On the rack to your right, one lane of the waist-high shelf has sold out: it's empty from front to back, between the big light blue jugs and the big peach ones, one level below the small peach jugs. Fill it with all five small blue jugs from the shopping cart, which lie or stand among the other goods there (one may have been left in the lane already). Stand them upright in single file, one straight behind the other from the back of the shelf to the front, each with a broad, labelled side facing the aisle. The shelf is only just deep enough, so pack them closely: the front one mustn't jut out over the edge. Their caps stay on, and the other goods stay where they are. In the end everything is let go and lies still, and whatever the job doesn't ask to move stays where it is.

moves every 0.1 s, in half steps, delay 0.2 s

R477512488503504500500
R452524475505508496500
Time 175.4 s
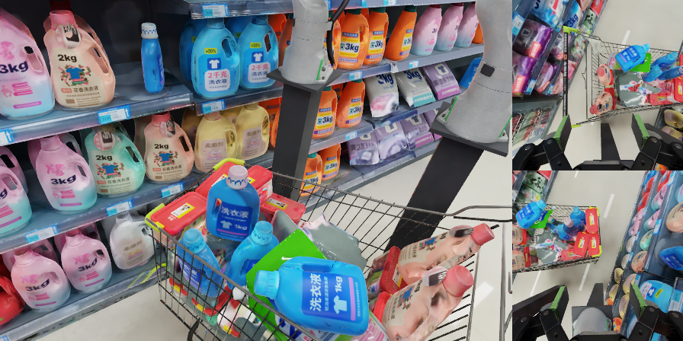C538 R502518491475589462419502559088e599502595 L629516374473587460416499554088e697472507

R429536465508514496500
R412546461510518493500
R404548462514518491500
R400548464514520491500
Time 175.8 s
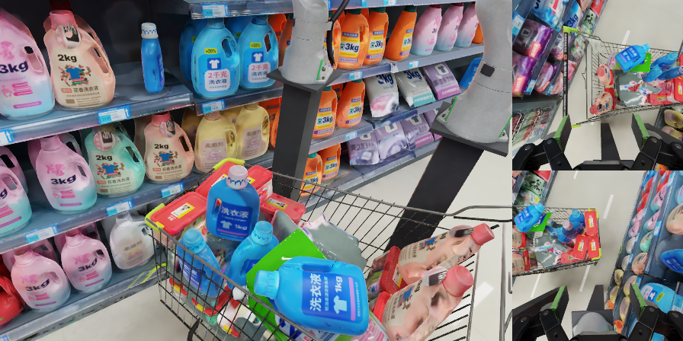C538 R497522486474589463421503561088e597494592 L629516374473587460416499554088e697472507

R398542467516520492500
R398536467516520492500
R396534466515520493500
R396534466515520493500
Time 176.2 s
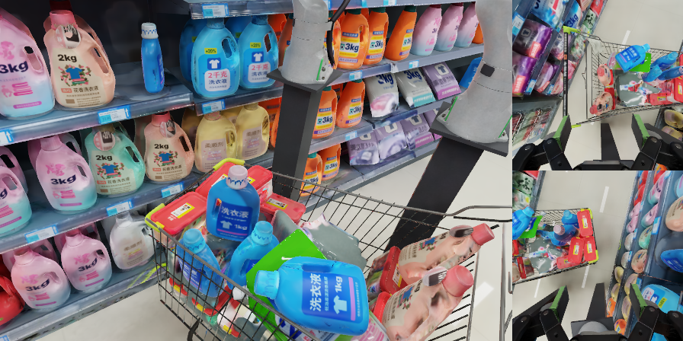C538 R485530480476592469426503567088e589474582 L629516374473587460416499554088e697472507

R394534465513520492500
R394536465513520492500
R394536462512520494500
R394536462512518494500
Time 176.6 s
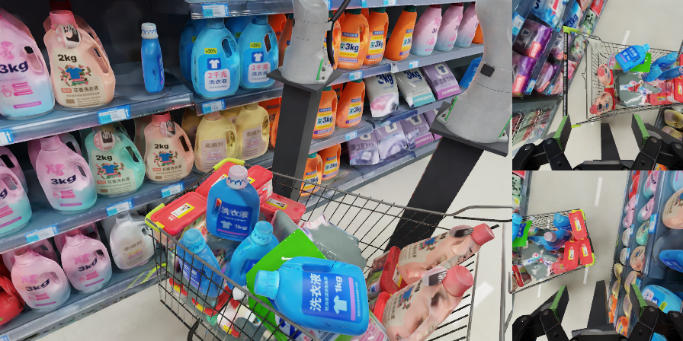C538 R474536474478594475432503573088e577459569 L629516374473587460416499554088e697472507

R397538462512520494500
R398540460512522494500
R400542457511524495500
R403546454508528496500
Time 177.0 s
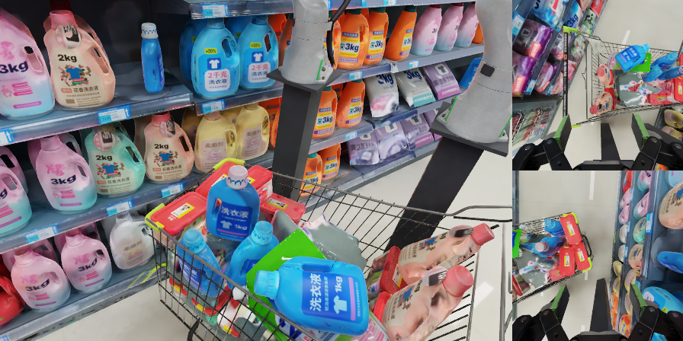C538 R461542469480596481438502579088e564449555 L629516374473587460416499554088e697472507

R405548453507532498500
R408550453505534496500
R411552452505536496500
R414554452504540498500
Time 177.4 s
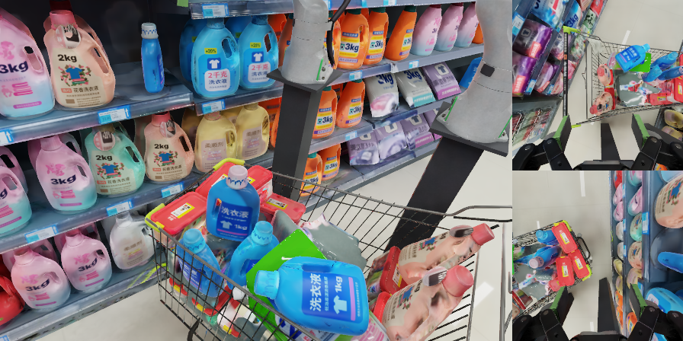C538 R450549463480597487450501586088e551445541 L629516374473587460416499554088e697472507

R416558449503544500500
R419562448502546501500
R422564448502550501500
R422566451502552504500
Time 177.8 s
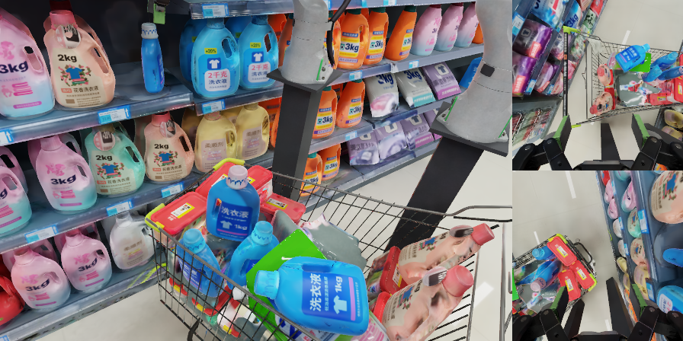C538 R440558457480598492469501595088e539446528 L629516374473587460416499554088e697472507

R424566452504552505500
R424566452502554507500
R425566450501554506500
R424566447501554506500
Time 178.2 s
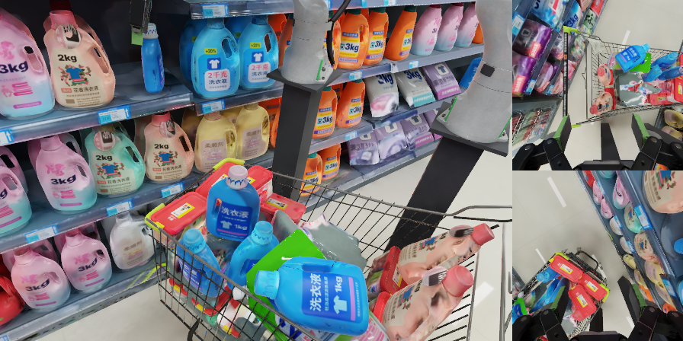C538 R431569451479598499495500600088e529450516 L629516374473587460416499554088e697472507

R427566451503554510500
R428566460506554512500
R434562479509554519500
R439554495511552523500
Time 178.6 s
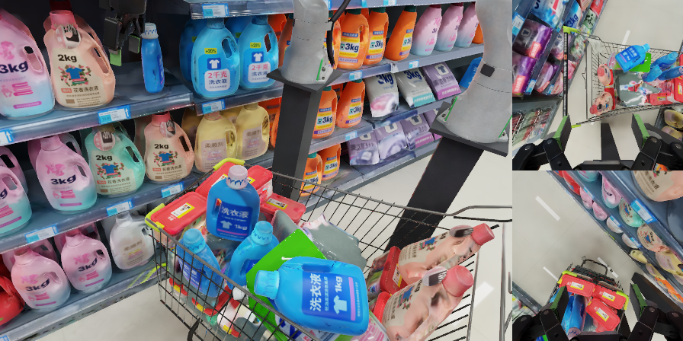C538 R423579445478597505524501597088e520457505 L629516374473587460416499554088e697472507

R450542521515548531500
R461530541517542535500
R477514562521534540500
R489502579523528544500
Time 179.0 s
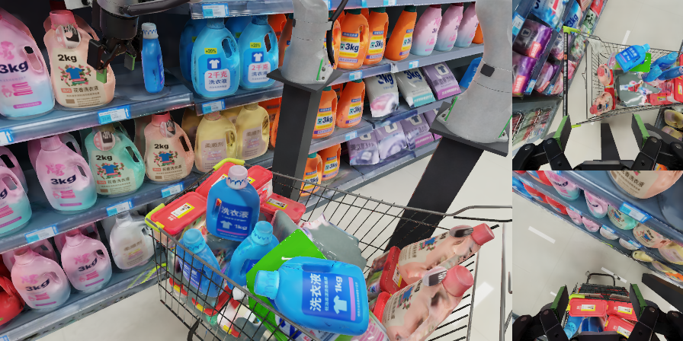C538 R417588447469593518548498588088e517462496 L629516374473587460416499554088e697472507

R504494590524522542500
R516490596522516541500
R523488598525514538500
R525484602523514536500
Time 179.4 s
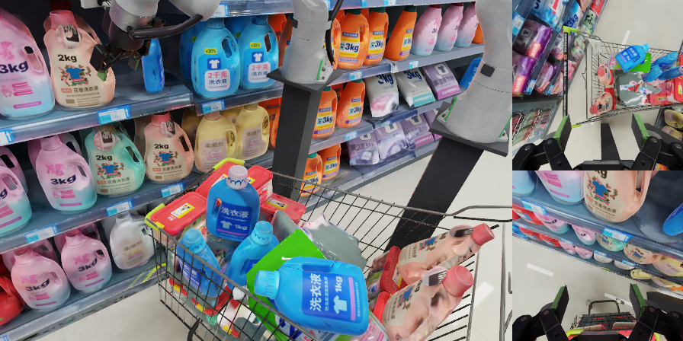C538 R416589459454581535559499581088e521464491 L629516374473587460416499554088e697472507

R526482603526514536500
R525478602526512536500
R526478600527512534500
R524480599528512536500
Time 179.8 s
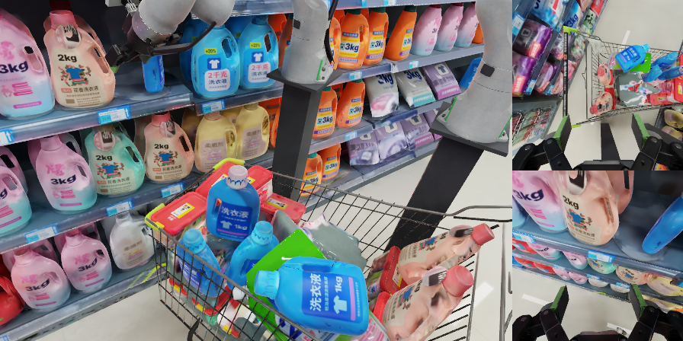C538 R419587474443566549565499576088e527463489 L629516374473587460416499554088e697472507

R523482601528512536500
R520484599530512537500
R517484599531510535500
R515484598533510536500
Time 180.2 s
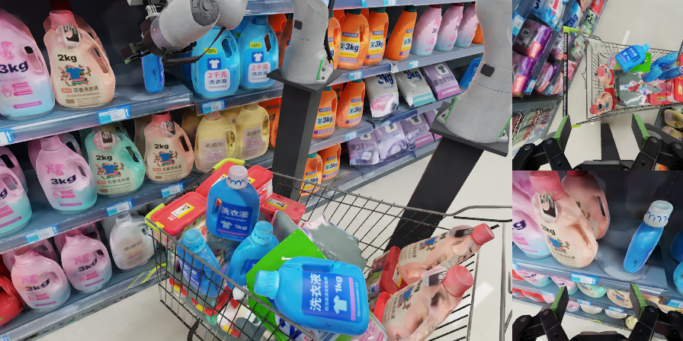C538 R423585489438548562570499571088e531464486 L629516374473587460416499554088e697472507

R514482597534510535500e532552432
R514482597536508536500e534562426
R505484568527504527500
R505484561526502526500
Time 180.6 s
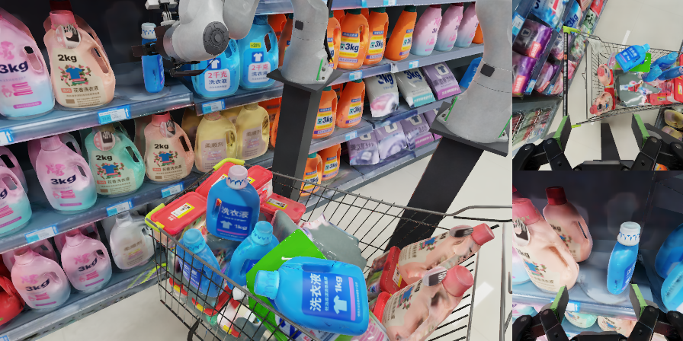C538 R427584504437528573575499566088e534469479 L629516374473587460416499554088e697472507

R504482555522504524500
R506480556521504523500
R506484546517504517500e532550456
R506486539514502515500e537550455
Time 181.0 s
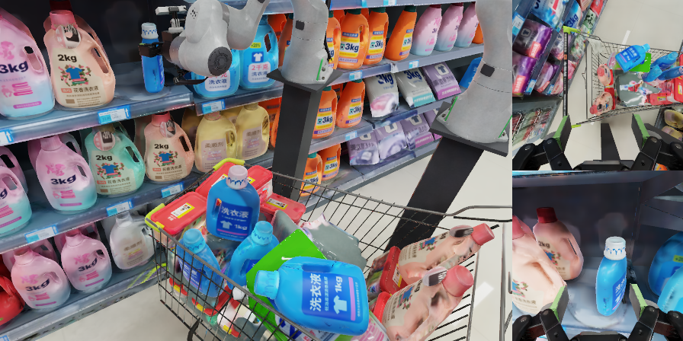C538 R428583513437512577577499564088e536476471 L629516374473587460416499554088e697472507

R508484533512502514500
R509488529509502514500
R510492530508504513500e539550464
R509492531507504510500e540550465
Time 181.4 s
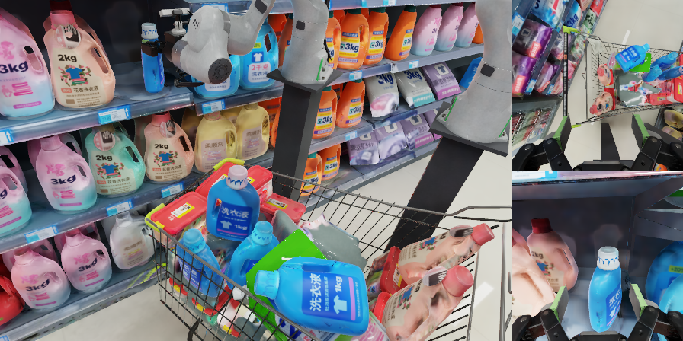C538 R428582517437503578578498563088e539482466 L629516374473587460416499554088e697472507

R508490530507504510500
R507490528507502510500
R508492523506502509500
R506494519502502507500e536538477
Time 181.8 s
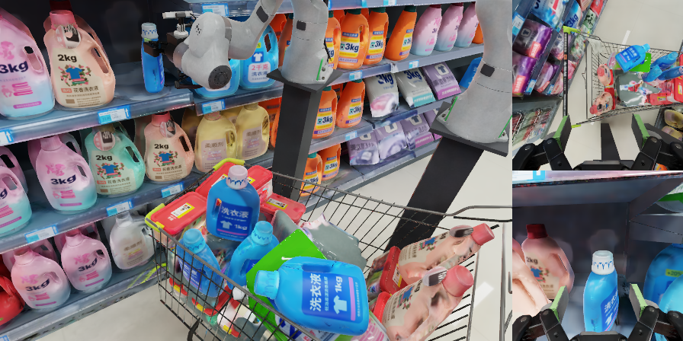C538 R429581520439497579579499561088e542488463 L629516374473587460416499554088e697472507

R505492514e533530482
R503492510
R502490507
R504492508
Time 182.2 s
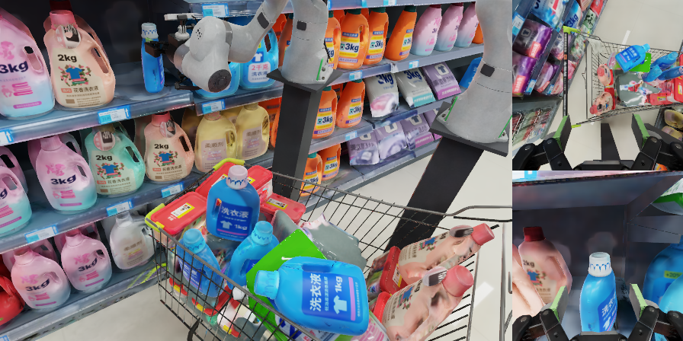C538 R429581522439495579579500561088e544492461 L629516374473587460416499554088e697472507

R504494508
R505496506
R502498504
R502500501
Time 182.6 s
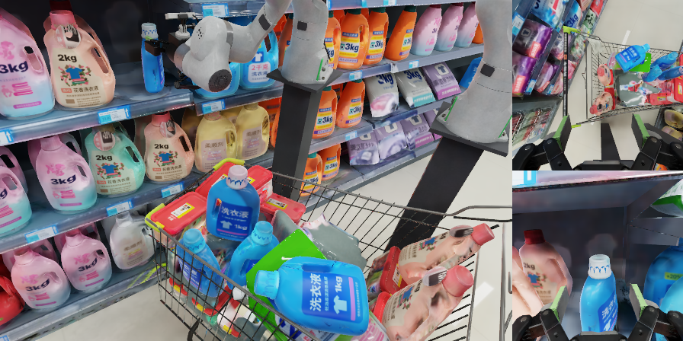C538 R430580523439494579579501561088e546493460 L629516374473587460416499554088e697472507

hold
hold
hold
R481506523
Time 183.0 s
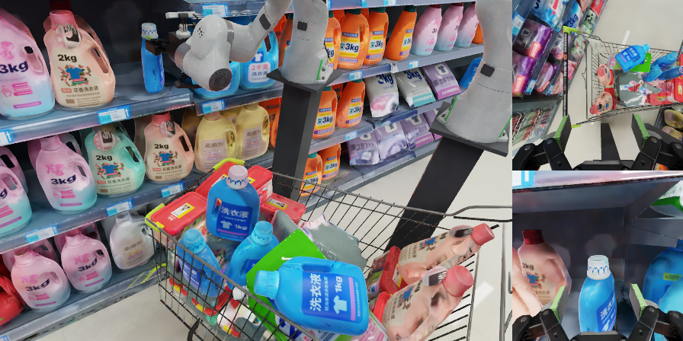C538 R430580523439495579579500561088e546494459 L629516374473587460416499554088e697472507

R463512545
R448512564e473558480
R441510571e472570477
R441506564
R451504551
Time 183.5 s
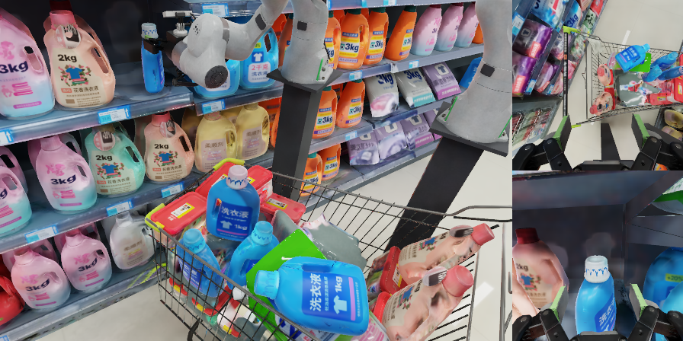C538 R426582530441497580580501560088e544497458 L629516374473587460416499554088e697472507

R458504537e491568481
R466506520e500564483
R469504515
R475500511
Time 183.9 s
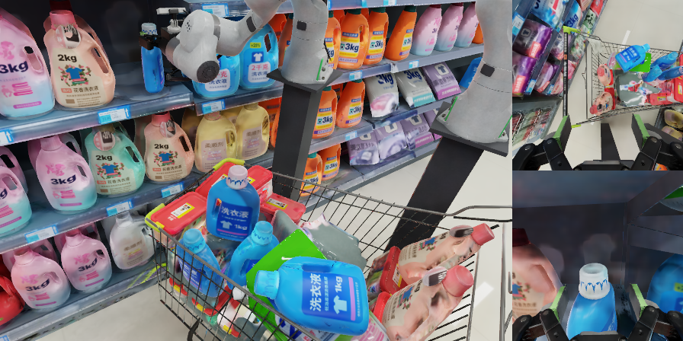C538 R421582537440496580580500560088e542505456 L629516374473587460416499554088e697472507

R477500511e512562487
R479502512e514566488
R479500512
R481498513504496501500
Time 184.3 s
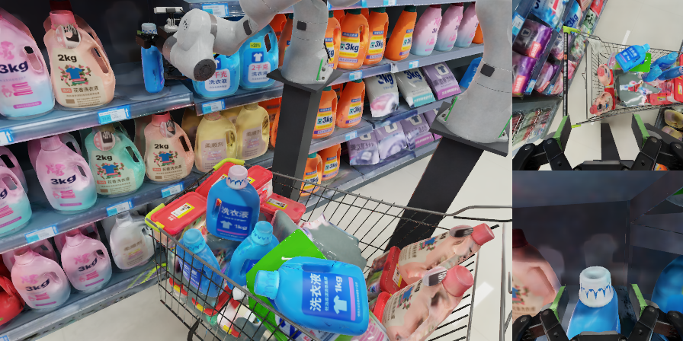C538 R418582539440497580580501560088e543512454 L629516374473587460416499554088e697472507

R483500513e513562492
R490502510e509548494
R492500507
R496500505
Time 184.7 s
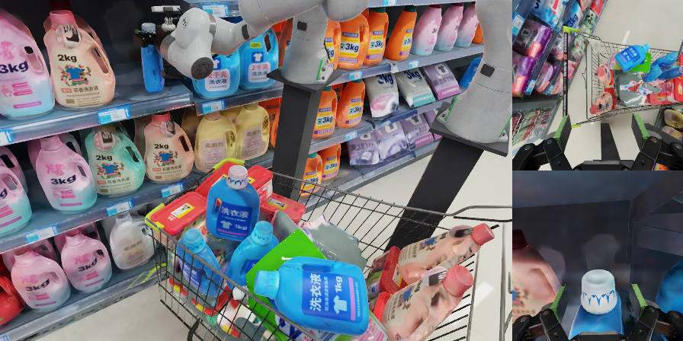C538 R416582541440497580580501560088e545518453 L629516374473587460416499554088e697472507

R501502506
R502504507
R502504507
R502504507
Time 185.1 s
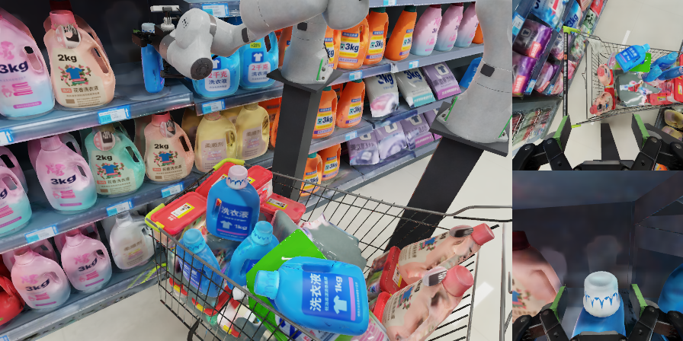C538 R415581540439495579579501561088e546521453 L629516374473587460416499554088e697472507

R502504507
R502504507
R502504507
R501504506
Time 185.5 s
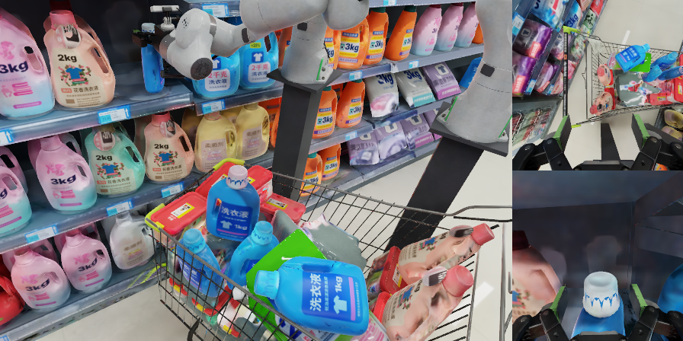C538 R415581541439495579579500561088e546522453 L629516374473587460416499554088e697472507

R502504504
R500504503500502500460
R500504503500502500460
R499504502500500500460e503514500
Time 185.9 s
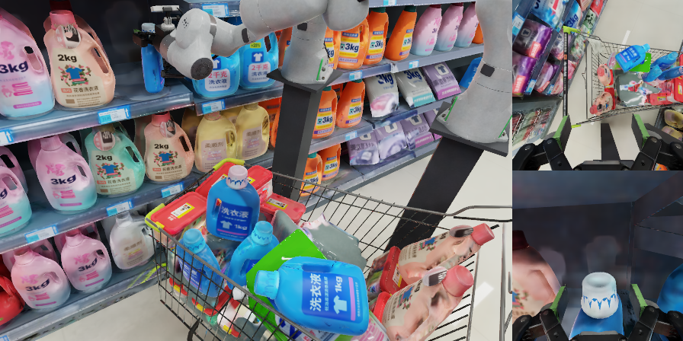C538 R415581541439495579579500561086e546522453 L629516374473587460416499554088e697472507

R500504500500500500460e506514499
R498504499500500500460
R498502499500500500460
R498502499500498500460
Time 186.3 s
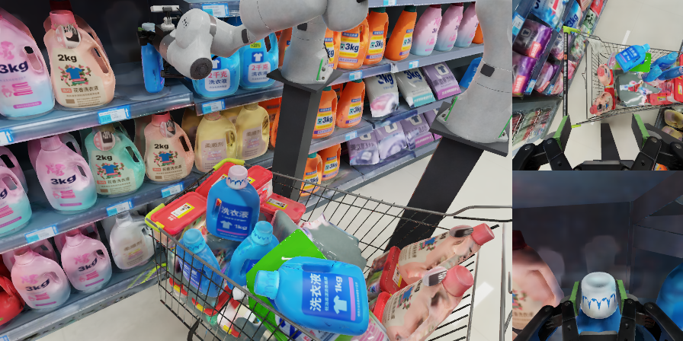C538 R415582542440495580580500560053e546522453 L629516374473587460416499554088e697472507

hold
R500492497
R500482497
R502480497500504500490
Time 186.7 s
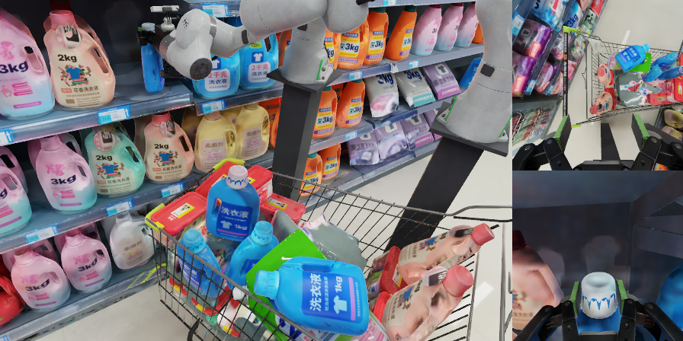C538 R415581542439495579580500561053e546523453 L629516374473587460416499554088e697472507

R502478497500510500490e502484501
R506478495500526500490e478462504
R508478493502540501490
R509476494503550502490
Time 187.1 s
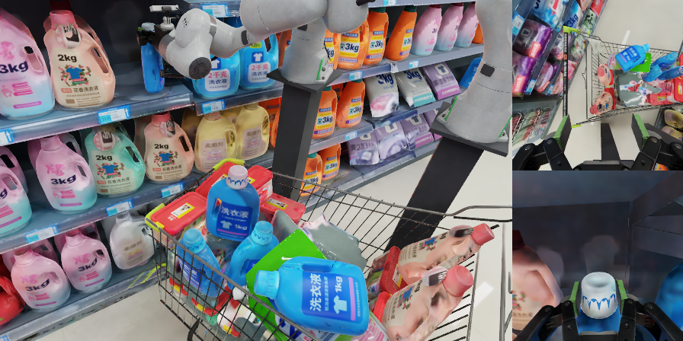C538 R416582542442496582582500558053e545523453 L629516374473587460416499554088e697472507

R508478493502558501490
R506478495497560500490
R506478495494562498490
R506478495494562498490
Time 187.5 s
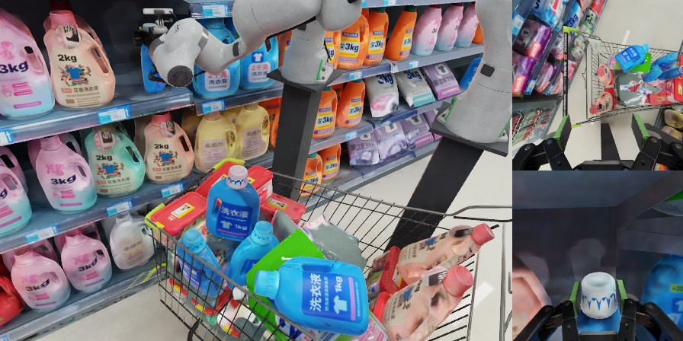C538 R418581541463491592593500537053e538522454 L629516374473587460416499554088e697472507

R509478491494560498490
R510478490496560499490
R511478485497560500490
R509478484497560500490
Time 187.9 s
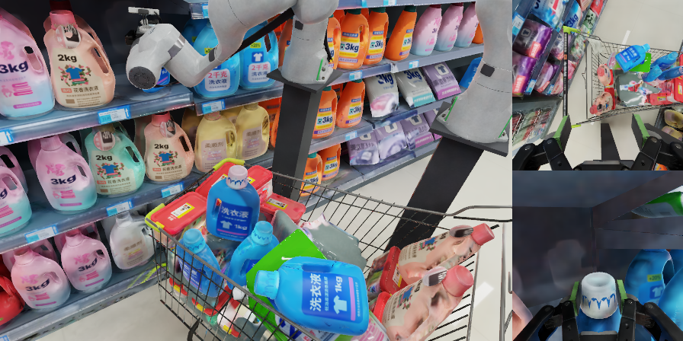C538 R419581541490492599600500510053e524521457 L629516374473587460416499554088e697472507

R507478483499558502490
R503482482500552500490
R500484483503546500490
R497490483506530499490
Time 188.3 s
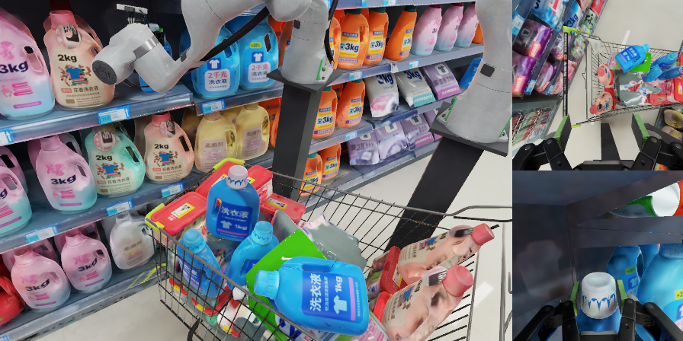C538 R421582540519495598598500481052e511523463 L629516374473587460416499554088e697472507

R498496486506518499490
R498498486504508498490e472504522
R499502484e479496515
R499508487
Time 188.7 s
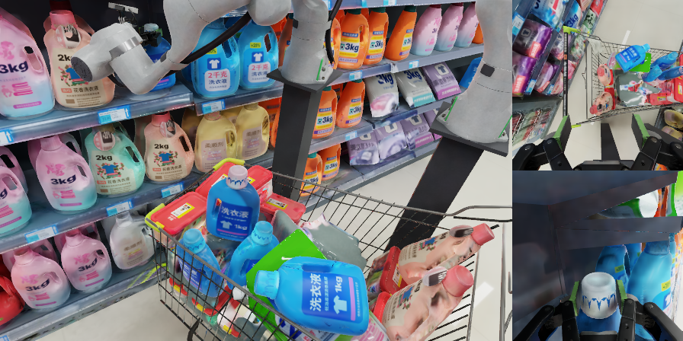C538 R421581540531493595595500469052e503526468 L629516374473587460416499554088e697472507

R498508489
R498508489
R498508489499502502536
R498508489499502502536
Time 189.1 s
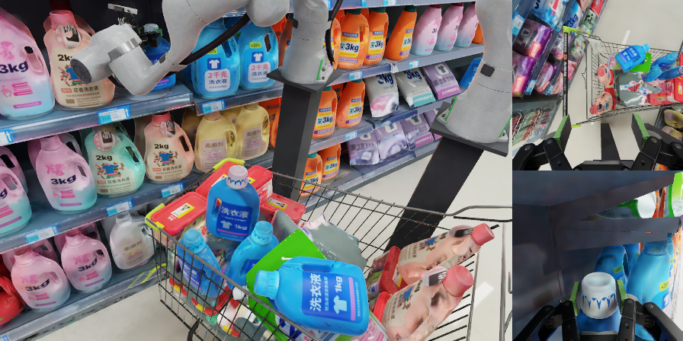C538 R421581540531493595595500469052e502527468 L629516374473587460416499554088e697472507

R498508489499502502536
R495500489500502503526
R494482491504502505513
R492472494504500505500
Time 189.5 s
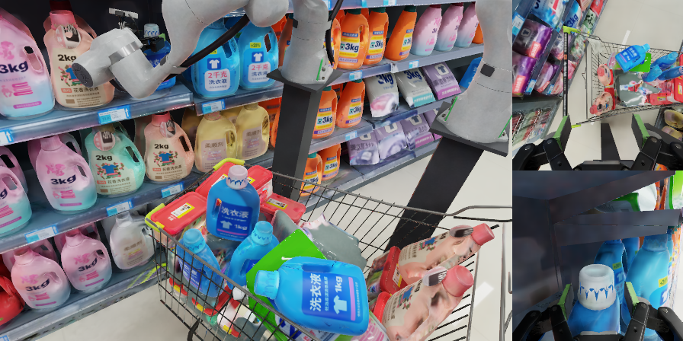C538 R422586539531494595595498469087e501527469 L629516374473587460416499554088e697472507

R495474496
R498480499
R503486500
R504492501
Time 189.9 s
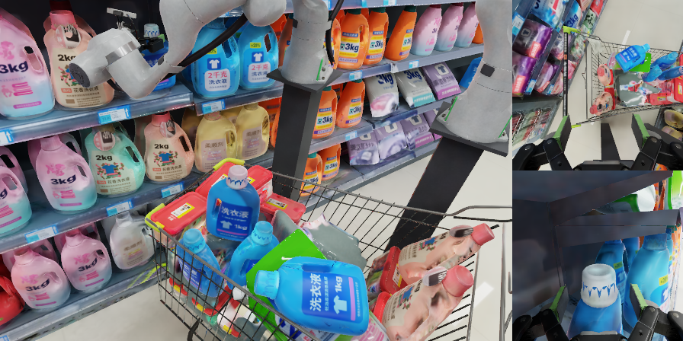C538 R421584538531493595595500469088e500527470 L629516374473587460416499554088e697472507

R506496502
R505498504
R504498505504484498500
R502496504506468499500
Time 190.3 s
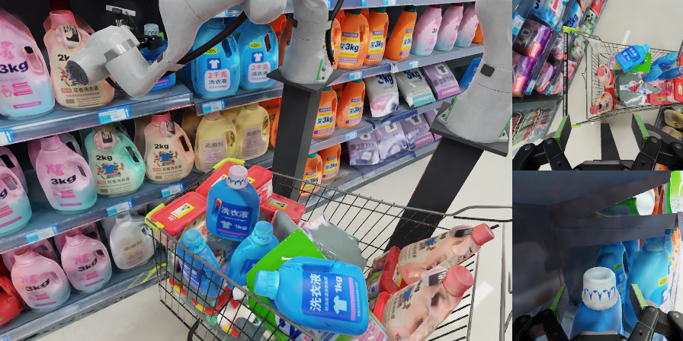C538 R420582538532493595595500468088e501526469 L629516374473587460416499554088e697472507

R503498502507456498500
R511498495507450498500
R514496495507446498500
R511494498507446498500
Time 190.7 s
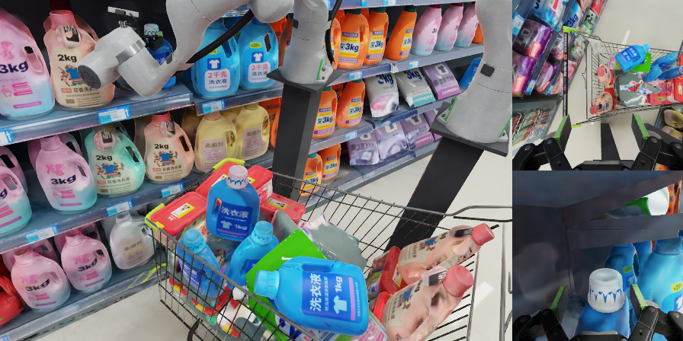C538 R418583539515490598599501485088e507524465 L629516374473587460416499554088e697472507

R509490504506446499500e598460460
R505488506504448501500e594466467
R501486508504448501500
R500484507503450502500
